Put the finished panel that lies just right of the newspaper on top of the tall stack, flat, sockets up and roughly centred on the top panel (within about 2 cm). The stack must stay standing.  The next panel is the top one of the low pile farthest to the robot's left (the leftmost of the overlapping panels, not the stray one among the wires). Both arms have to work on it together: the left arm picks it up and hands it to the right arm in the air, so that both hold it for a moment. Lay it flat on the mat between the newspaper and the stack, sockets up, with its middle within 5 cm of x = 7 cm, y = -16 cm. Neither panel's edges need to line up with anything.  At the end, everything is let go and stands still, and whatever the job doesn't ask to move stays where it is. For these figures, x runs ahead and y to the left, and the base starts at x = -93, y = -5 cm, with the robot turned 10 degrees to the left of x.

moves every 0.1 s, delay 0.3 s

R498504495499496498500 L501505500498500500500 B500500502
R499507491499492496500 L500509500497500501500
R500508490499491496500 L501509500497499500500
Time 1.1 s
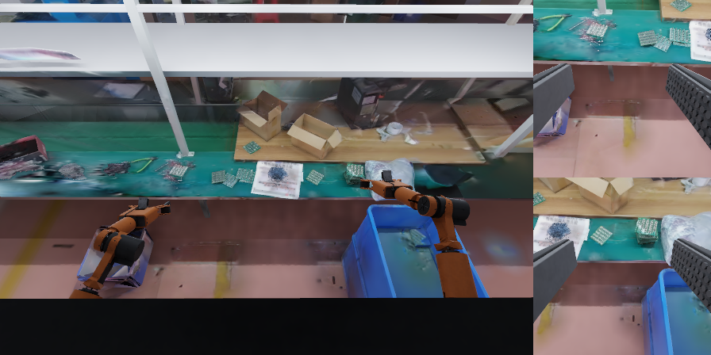C553 R596692392499566575600499501073e602650253 L399705373499568574600500502073e396652234 E500552

R501507491499493496500 L501507501
R500507492499494496500 L500508501498500501500
R499508491498493496500 L501511501496500501500
R499508490498492496500 L501511501496500500500
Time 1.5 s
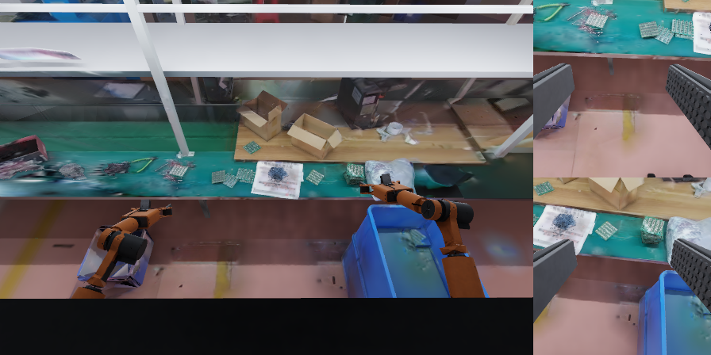C553 R595694389494567574599495512073e607649251 L399709372498571570600499503073e397652236 E500552

R500507490499492496500 L501511501497500500500
R500507491499493496500 L501511501497499501500
R501507492499493496500 L501511501496499501500
R500507492499493497500 L502511501496500500500
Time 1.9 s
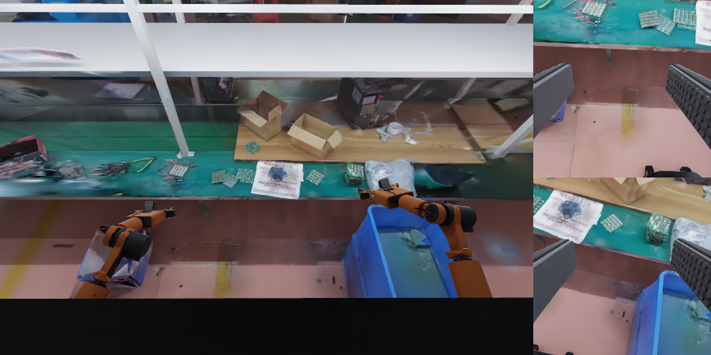C553 R593697385490569572597490523073e612649249 L401715372499575566600499504073e398652239 E500552

R500507491498494497500 L501511501496500500500
R501506492499495496500 L500510501497500501500
R501506493499494496500 L501510501497499501500
R500507492498493497500 L502511500497499500500
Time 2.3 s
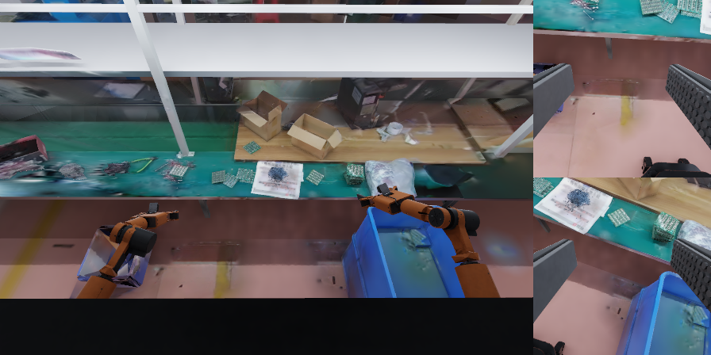C553 R592700382485570570593487533073e617648247 L402720371498579561600499505073e399652242 E500552

R500506492499494497500 L501511501497500500500
R501506492499494496500 L501512501496500501500
R501507492499494496500 L501510502496500501500
R500506492499494497500 L501510501497500500500
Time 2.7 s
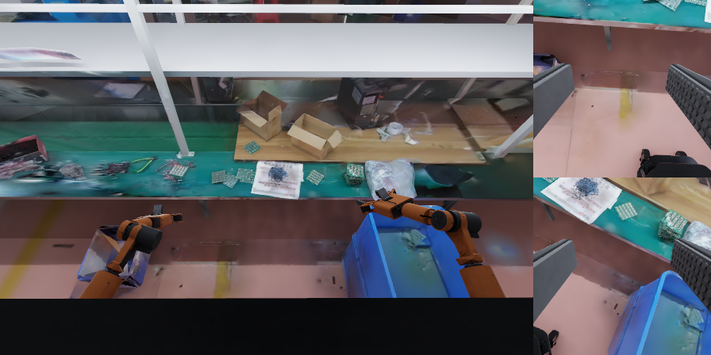C553 R591702378482572567589483542073e620647246 L404726370498582557600498506073e401652246 E500552

R500507492499493497500 L501511501497499500500
R501507492499493496500 L501511501496499501500
R501506491498494496500 L501511501496500501500
R500506492499494497500 L501510502497500500500
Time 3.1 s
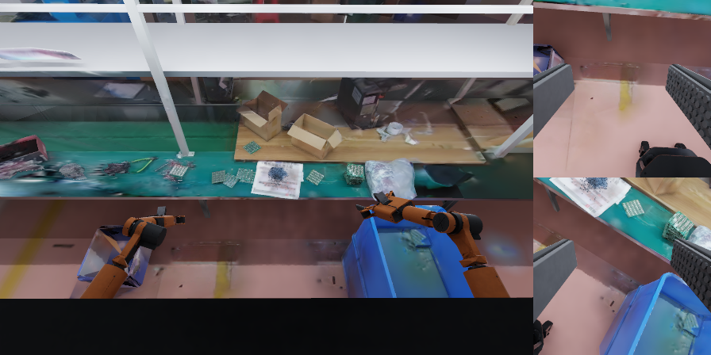C553 R590705375479573564584480550073e623646246 L406732370498586552600498506073e402651250 E500552

R500507493499494497500 L501510502497500500500
R501507492498494496500 L501511501496500500500
R501506492499494496500 L501512501496499500500
R501507491499494497500 L501511501497499501500
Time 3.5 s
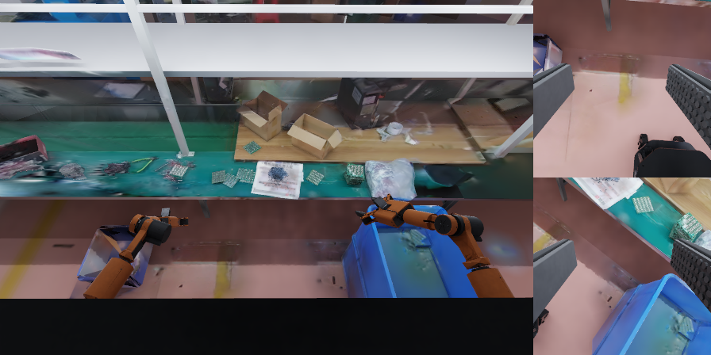C553 R589708372476575561578477559073e626645245 L407737369498589546600499507073e403650254 E500552

R500507492499494497500 L501510501497500501500
R501506493499494496500 L501510501497500500500
R501506492499493496500 L501511502496500500500
R500507491499493497500 L501511502496500500500
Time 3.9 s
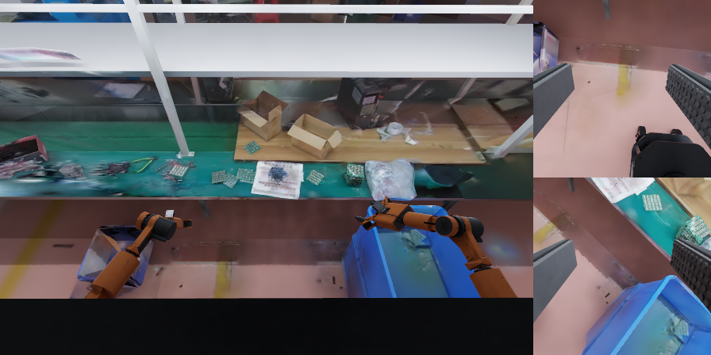C553 R588710369474577558571474566073e628644245 L409743368498591541600498509073e405649259 E500552

R500507491498494497500 L501511502497500500500
R501506492498494497500 L501511501497500501500
R501506493499494496500 L501510502497499501500
R501507492499494496500 L502510502496499500500e496492518
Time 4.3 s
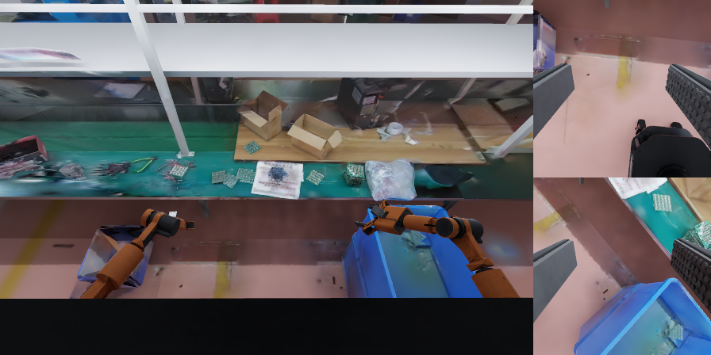C553 R587713365472579554563472573073e630644245 L410749368498594535600498509073e406647265 E500552

R501507491499493497500 L501511502496500500500e495491520
R501507491499493497500 L500512501497501500500
R501507492499494496500 L501510502497500500500
R500506492499495496500 L502510502497500500500
